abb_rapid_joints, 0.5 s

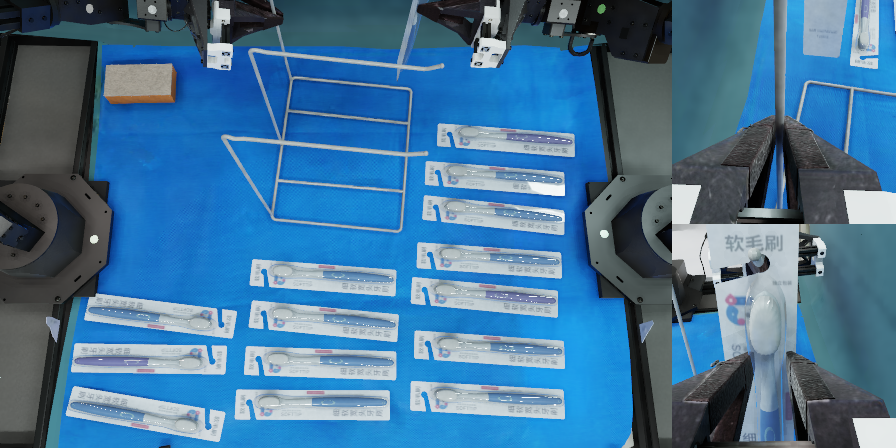R joints -54 2 40 -60 -61 41, 257 -93 230, 9 100 -2, 100 -9 -3, 18. L joints 57 5 37 76 -52 -48, 274 104 175, 8 -96 -25, -100 -8 -1, 2. Camera -162 28 768, 24 -1 -97, 0 -100 1
T_ROB_R: MoveAbsJ [-54.1,1.7,40.3,-59.8,-60.5,41.1], vmax, fine, tool0;
T_ROB_R: g_MoveTo 17.5;
T_ROB_L: MoveAbsJ [56.9,4.9,36.8,75.7,-52.1,-48.4], vmax, fine, tool0;
T_ROB_L: g_MoveTo 2.1;

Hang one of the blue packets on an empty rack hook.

T_ROB_R: MoveAbsJ [-46.1,8.6,30.9,-53.9,-54.3,39.4], vmax, fine, tool0;
T_ROB_R: g_MoveTo 3.9;
T_ROB_L: g_MoveTo 0.0;
